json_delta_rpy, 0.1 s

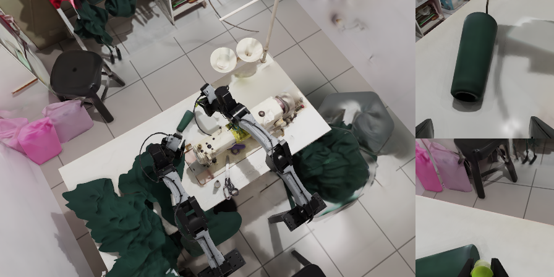R 678 -87 137, 73 42 -54, 35 -91 -23, 12. L 601 91 65, 53 -70 -48, -82 -57 -7, 65. Camera 153 208 1535, 24 -16 -96, -54 -84 0

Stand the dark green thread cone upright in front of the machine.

{"right": {"grip": 0.00}, "left": {"position": {"x": 3.6, "y": -4.0, "z": -0.6}, "rotation": {"roll": 0.1, "pitch": 0.1, "yaw": -0.1}, "grip": 0.67}}
